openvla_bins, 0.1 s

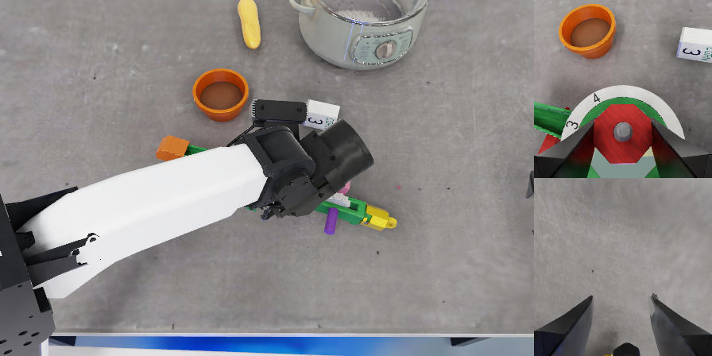R 362 48 599, 7 8 99, 12 99 -9, 42. L 2 -34 650, -15 -25 96, 99 3 16, 40. Camera 706, 2 -46 -89

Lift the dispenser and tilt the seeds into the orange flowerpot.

128 128 128 127 128 128 124 130 124 130 128 134 139 0
